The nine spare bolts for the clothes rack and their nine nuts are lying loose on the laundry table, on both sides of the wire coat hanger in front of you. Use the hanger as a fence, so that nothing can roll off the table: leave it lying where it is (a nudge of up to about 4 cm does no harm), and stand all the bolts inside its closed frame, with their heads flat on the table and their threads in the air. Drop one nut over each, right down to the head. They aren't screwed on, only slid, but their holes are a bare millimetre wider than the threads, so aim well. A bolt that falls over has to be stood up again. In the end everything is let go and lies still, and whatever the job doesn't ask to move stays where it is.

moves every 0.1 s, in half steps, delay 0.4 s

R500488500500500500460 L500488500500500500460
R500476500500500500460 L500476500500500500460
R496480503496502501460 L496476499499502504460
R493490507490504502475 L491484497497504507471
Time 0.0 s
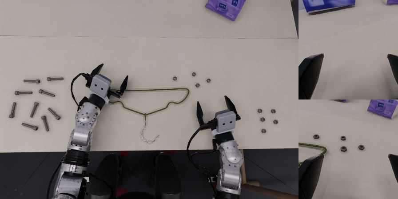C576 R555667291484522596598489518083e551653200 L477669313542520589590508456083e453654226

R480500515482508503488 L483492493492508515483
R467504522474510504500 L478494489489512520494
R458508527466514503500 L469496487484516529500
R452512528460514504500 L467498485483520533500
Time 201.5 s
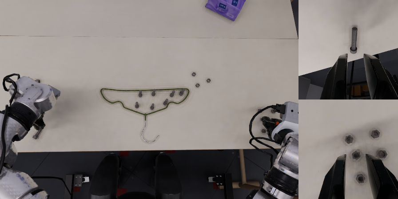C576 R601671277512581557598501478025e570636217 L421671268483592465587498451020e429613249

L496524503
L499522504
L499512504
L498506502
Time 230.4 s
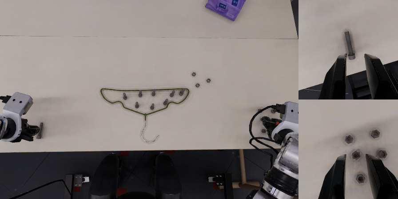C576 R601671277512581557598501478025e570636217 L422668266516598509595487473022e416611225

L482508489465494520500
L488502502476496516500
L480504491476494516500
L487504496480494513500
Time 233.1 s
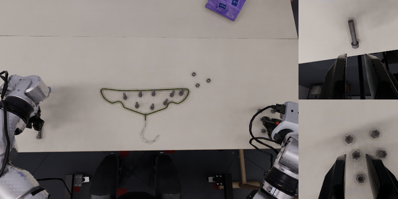C576 R601671277512581557598501478025e570636217 L421669266492592462597498475022e431610250

hold
hold
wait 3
L499512504500490500500
L500524510500480500500
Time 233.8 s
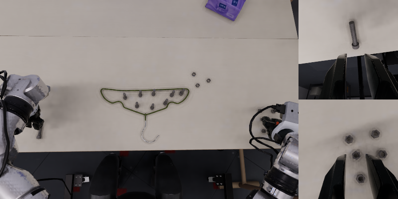C576 R601671277512581557598501478025e570636217 L421669267493593463597498476022e431610251

L498532514500472500500
L494530515500468502500
L489530508501478504500
L484530503501488506500
L484524499501496504500
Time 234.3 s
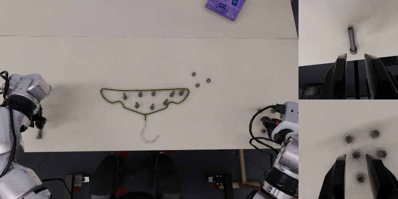C576 R601671277512581557598501478025e570636217 L422672268496593463598497482022e434613252

L490520502
L488508500
L490504500
L491504497
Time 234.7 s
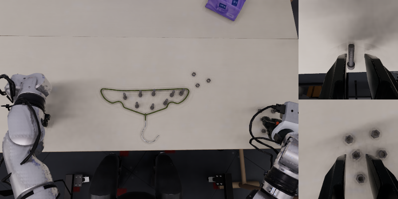C576 R601671277512581557598501478025e570636217 L422678270501593463600497494022e441620255

L491504497497504505500
L493502495497504505477
L493504495497504505477
L491504495497504505489
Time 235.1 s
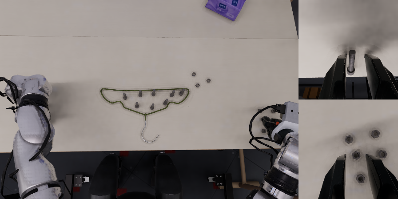C576 R601671277512581557598501478025e570636217 L421679270502593464600497497023e444623256

L489500494497504507494
L489500494497504505494
L491500493497504505494
L491476495
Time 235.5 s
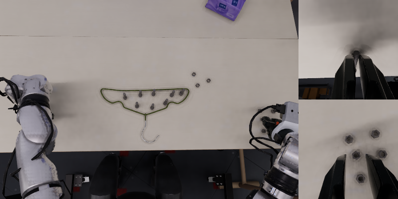C576 R601671277512581557598501478025e570636217 L422679270502593464600496497007e445623256

L493452495
L499458496
L508482499
L506498499
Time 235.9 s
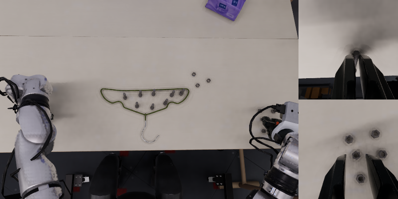C576 R601671277512581557598501478025e570636217 L421679270501593463600497495007e444622256

hold
hold
hold
hold
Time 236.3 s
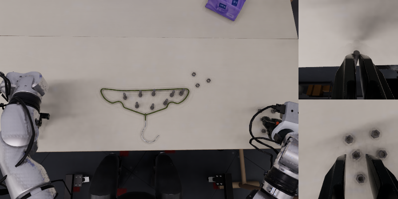C576 R601671277512581557598501478025e570636217 L421674269500593462600498495007e438617255

hold
hold
hold
hold
L507490505508502497494
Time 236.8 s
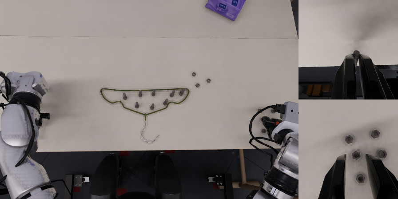C576 R601671277512581557598501478025e570636217 L421674269500593462600498495007e438617255

L518482509515504494494
L538476520528508487494
L555478526536512482494
L564474530541512477494
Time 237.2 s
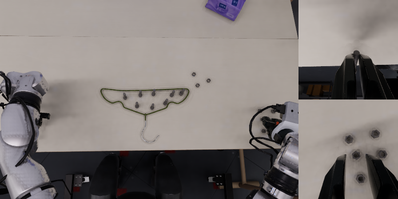C576 R601671277512581557598501478025e570636217 L421673269499593463600499495007e437616254

L574472531540514473494
L574474533542514473494
L573472537544514473494
L572472543546514472494
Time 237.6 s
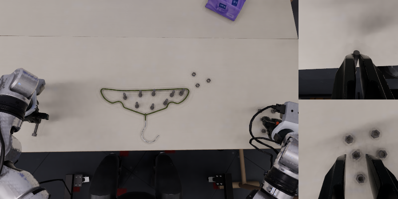C576 R601671277512581557598501478025e570636217 L423669272500598478600498490007e430611249

L570472545548514474494e475482459
L566476542547514476494e477480459
L565480538547512476494
L568486534545514477494
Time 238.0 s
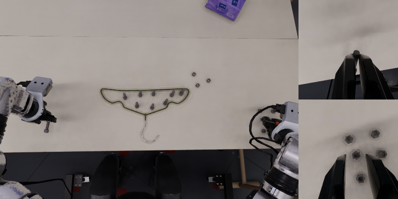C576 R601671277512581557598501478025e570636217 L432667275511599498598489482007e423610241

L567478540547514476494
L566474542549514476494
L562474543549512478494
L557470541549512478494
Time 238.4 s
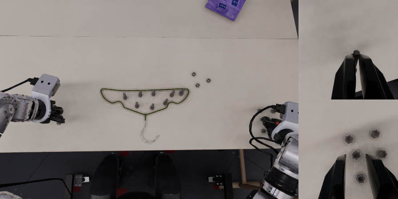C576 R601671277512581557598501478025e570636217 L440665279521595521595485472007e419608235

L562466543549514478494e493522481
L557470541549514480494e495534483
L558470543551512480494
L554474544553512479494
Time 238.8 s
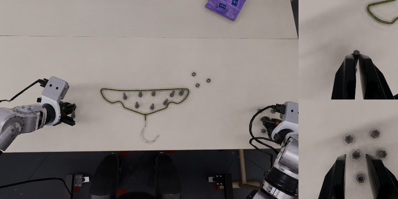C576 R601671277512581557598500478025e570636217 L450665283535585540590481462007e418608230

L555484538549512480494
L550490532546512482494
L537494527540510485494
L528492522533508489494
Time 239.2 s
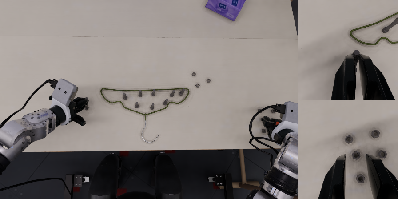C576 R601671277512581557598500478025e570636217 L459664288547569556585482451007e417613227

L521492517527506492494
L516492514521504493494
L516490514521504491494
L512492510517502493494
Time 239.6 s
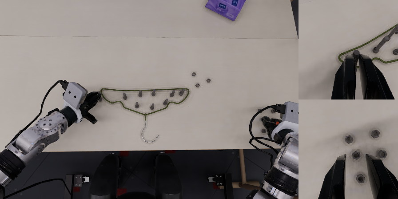C576 R601671277512581557598500478025e570636217 L467665293557549566580486441007e419623227

L509494509515502494494
L509498507513502494494
L507500507509502494494
L505494505508500497494
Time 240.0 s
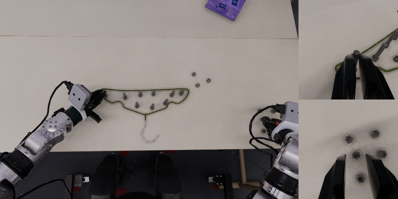C576 R601671277512581557598500478025e570636217 L470666295561539569578489438007e421628227

L501490504506500497494
L503486504506500497494
L501486504505500495494
L502488502
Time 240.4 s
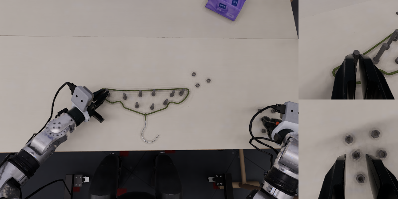C576 R601671277512581557598500478025e570636217 L472667296562535570577491436007e422631227

L500486502
L502488502
L500488502
L500488502
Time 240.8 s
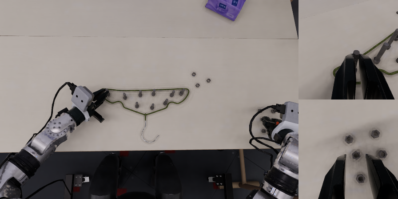C576 R601671277512581557598500478025e570636217 L472668296562534570576492436007e423632227

L500488502
L500488502
L500488502
L500488502
L500488502
L502490502
L502494500
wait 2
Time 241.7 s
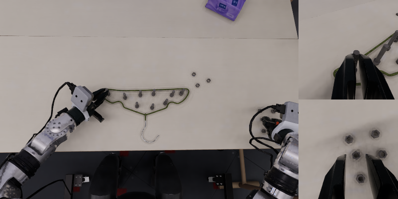C576 R601671277512581557598500478025e570636217 L472667296563533571576492436007e423632226

L502504500
L502510500
L500516500
L496520499
L498518498
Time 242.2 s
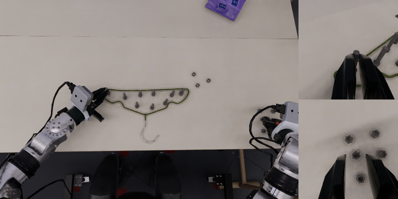C576 R601671277512581557598500478025e570636217 L472666296563532571576492436007e423632226

L500516498
L500516498
L500510498
L500506498
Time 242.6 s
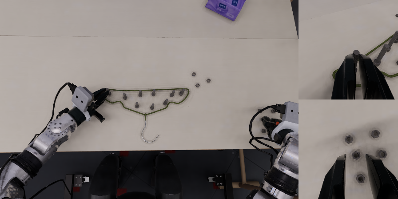C576 R601671277512581557598500478025e570636217 L472668296563531571576491436007e424633226

L500504498
L500504498
L500504498
L500504498
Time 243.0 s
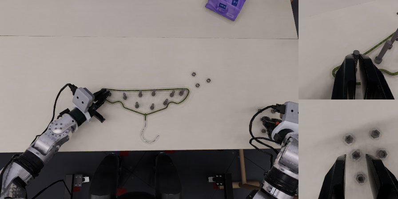C576 R601671277512581557598500478025e570636217 L472670296563531571576491436006e424634226

L500504498
L500504498
L500504498
L500504500
L498504500
L498504500
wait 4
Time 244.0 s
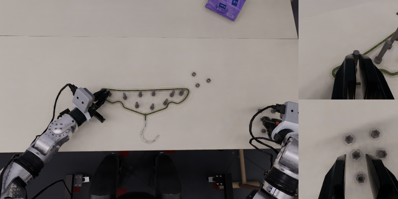C576 R601671277512581557598500478025e570636217 L472670296563531571576492436006e424634226

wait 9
R502508500500492500500 L500502498498500500516
R502518502500482500500 L502502498498500500516
R504526501500474500500 L502500498500500500513
R504528499500472500500 L503488504
R502528500500482502500 L503464504
R498530498500490502500 L503440504
R498528500 L497434505504496497500
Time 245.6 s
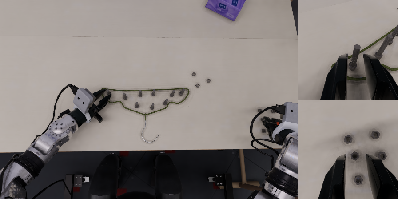C576 R601672277510581558599500484025e571635216 L472672296563534570576491436021e424634226

R496524503 L491446508503492495500
R498516500 L475462510502484498500
R498506502 L462466514502478500500
R496504501 L444472519500472500500
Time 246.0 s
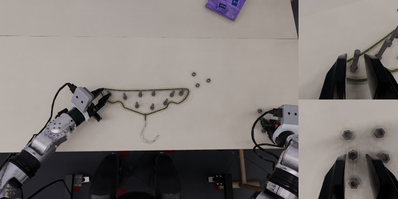C576 R602677277504581558600500493025e571634216 L471668296562535570576493436022e423632226

R496502501 L436474520500468500500
R496502501 L429476522500464502500
R496502501 L429474524500462502500
R498504500 L429474524500462502500
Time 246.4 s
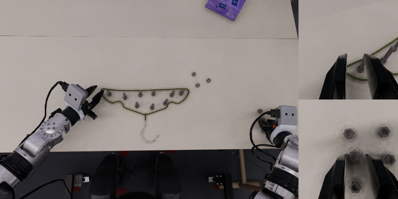C576 R602679277503581559600501494025e571635217 L466664296554538575583492444022e420627225

R498504500 L427474524500464502500
R498504500 L425476522501464504500
R496504499 L425476522501462504500
R496504499 L446480517501474504500
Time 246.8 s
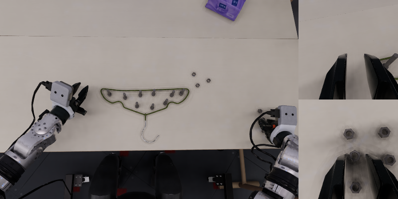C576 R602679277503581559600501494025e571635217 L453663299536542583593494463022e418624223

R496502499 L452480516500476502500
R498502498 L452480516502478502500e500502500
R498502498 L452478518503476504500e500502500
L464478516505484503500
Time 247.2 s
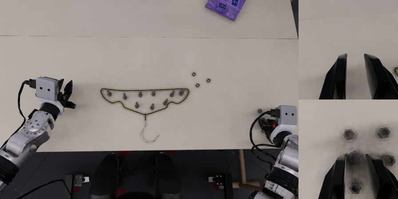C576 R602679277503581559600501494025e571635217 L442661301517546587599496483022e417622223

L470482513504486501500
L472478515506488501500
L472476515506488501500
L476478514506488501500
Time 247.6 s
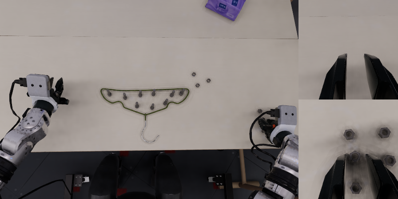C576 R602679277503581559600501494025e571635217 L435661302505548587600498495022e417622223

L478478514506490501500
L480476513506490501500
L480478513504490501500
L482478513506492501500
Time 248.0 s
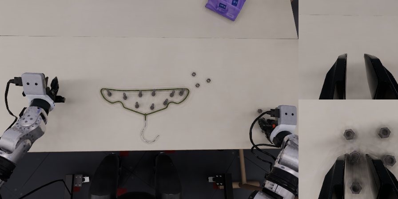C576 R602679277503581559600501494025e571635217 L431661303499549587600499502022e417622223

L488478512506494501500
L491478509508496501500
L493480509508498501500
L496478511508498499500
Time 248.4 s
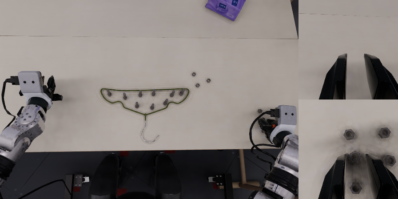C576 R602679277503581559600501494025e571635217 L429661304494550586600500507022e417622224

L495480509508498499500
L495480509508498499500
L496478511508500501500
L496480511508500501500
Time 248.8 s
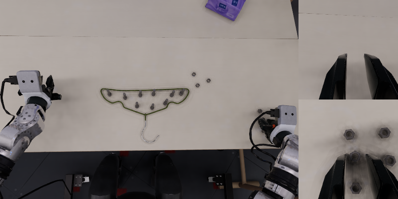C576 R602679277503581559600501494025e571635217 L428661304493550586600500508022e418622224

L495480509508498499500
L495480509508498499500
L495480509508498499500
L495480509508498499500
L495480509506498499500
L495480509508498501500
L495480509506498501500
L498480511508500501500
L497482509508500499500
L497480509508500499500
L497480509508498499500
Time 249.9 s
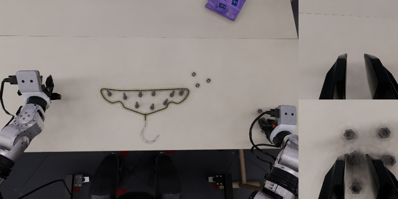C576 R602679277503581559600501494025e571635217 L427660304493550586600500508022e417622224

L495480509508498499500
L497480509508498499500
L497480509508498499500
L497480509508498499500
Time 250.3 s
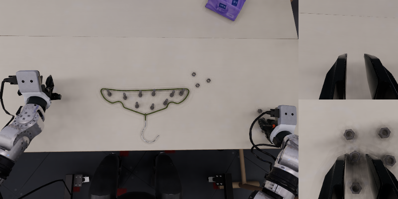C576 R602679277503581559600501494025e571635217 L428660304493550586600500508022e417622224

L497480509508500501500
L497480509508500501500
R500502500500500500475 L497480509508500499500
R500502500500500500475 L497482509506498499500
R496502501500500500488 L497480509506498499500
R496502501500500500489 L497480509506498501500
R496502501500500502489 L498480511508500501500
R496480501 L498480511508500501500
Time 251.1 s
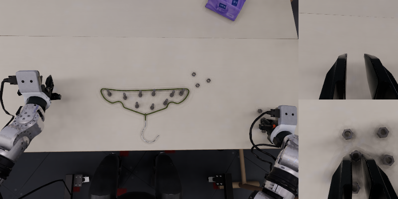C576 R602679277504581559600500494013e571635217 L427660304493550586600500508022e417622224

R496462501 L500480510508500499500
R491458506502496500490 L498480511508498499500
R486458516508492499490 L498480511508498499500
R471466519510488500490 L498480511508500499500
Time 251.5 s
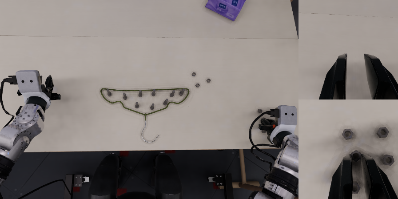C576 R602679277504581559600500494012e571635216 L427660304492551586600500509022e417621224

R460468519510486500490 L500480510508500499500
R443468523514480502490 L497480509508498499500
R431468527517476503490 L497482509508498499500
R426468528517474503490 L497480509508498499500
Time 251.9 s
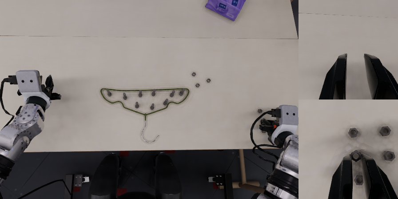C576 R599676276501582557600502495012e571635215 L427660304493551586600500509022e417621224

R426466528517474503490 L497480509508498499500
R423468527517474503490 L497482509508500499500
R423470525517474503490 L497482509508500499500
R423470525517474503490 L497480509508500499500
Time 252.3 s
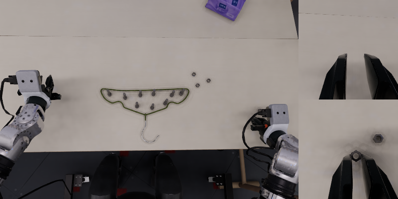C576 R590674277493580560600504506012e570637212 L428660304493550586600500508022e417621224

R423472523517474503490 L495482509506498499500
R423472523515474504490 L495482509506498501500
R422472521515474504490 L495482509506498501500
R422472521515474504490 L495482509508498501500
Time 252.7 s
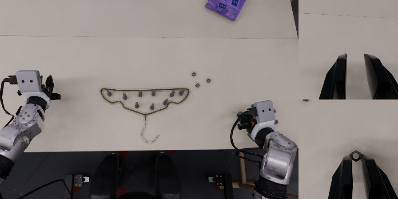C576 R577671280482575564598506520012e569639211 L428660304493550586600500508022e417621224

R421470525517474503490 L497480509508498499500
R421468525517474503490 L497480509508498499500
R421468525517474503490 L497482509508498499500
R419470523517474503490 L497480509508500499500
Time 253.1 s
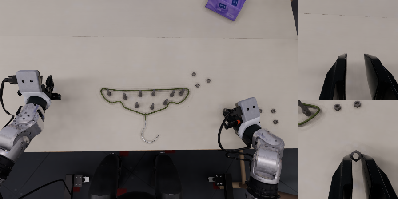C576 R564669283471571564594507534012e567641212 L428660304493550586600500508022e417621224

R419470523517474503490 L497482509508500499500
R418470521517472503490 L497482509506498499500
R420470521519472503490 L495480509506498501500
R418470521519472505490 L497482509506498501500
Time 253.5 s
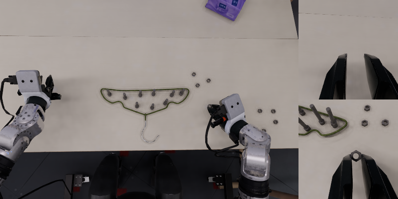C576 R551666285461566564588507547012e564643214 L428660304493550586600500508022e417622224

R418470521517474505490 L497482509508500501500
R420468521517474505490 L498480511508500499500
R430474517515476504490 L500482510508500499500
R448478515512482502490 L497482509508498499500
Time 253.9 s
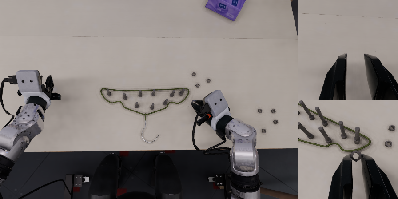C576 R538664288450561561580506559012e561644217 L427660304493550586600500508022e417621224

R456482513512486502490 L497482509508498499500
R460486515512486502490 L497480509508498499500
R464486514512488502490 L497482509506498499500
R472490515510490500490 L497482509506498499500
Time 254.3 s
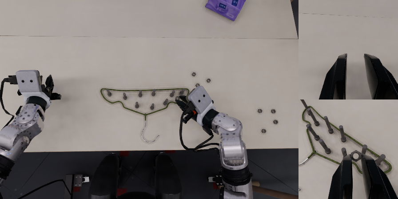C576 R525661290440556557571505570012e558645221 L428660304493550586600500508022e417621224

R478494512510492500490 L497482509506500499500
R482494513510494500490 L497482509508500499500
R484492515510496500490 L497480509508500501500
R484494515508496501490 L495480509508498501500
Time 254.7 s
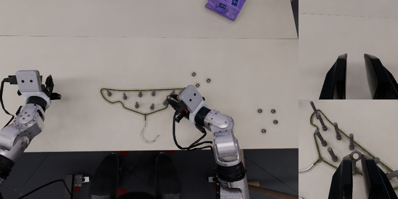C576 R519662290436554554566504575012e557645222 L427660304493550586600500508022e417621224

R484494517506498501490 L497482509508498499500
R486490516508498501490 L497482509508498499500
R490486514508498501490 L497482509508498499500
R492482511508496501490 L497482509506498499500
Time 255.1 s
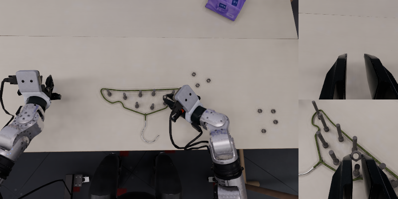C576 R517663291434553553565504576012e555646223 L428660304493551586600500508022e417621224

R491482509508496501490 L497482509506498499500
R491480509508498501490 L497482509506500499500
R493480509508498501490 L497480509508500501500
R493480509508498501490 L497480509508500501500
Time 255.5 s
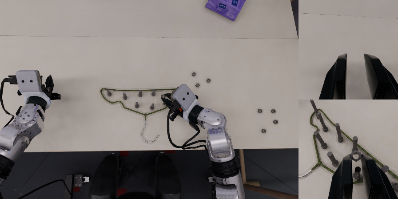C576 R516665292434553553565504576012e554646223 L427660304493550586600500508022e417621224

R493482509508498501490 L497480509508498499500
R493482509508498501490 L497482509508498499500
R493482509508498501490 L497482509508498499500
R493482509508498501490 L499482508508500499500
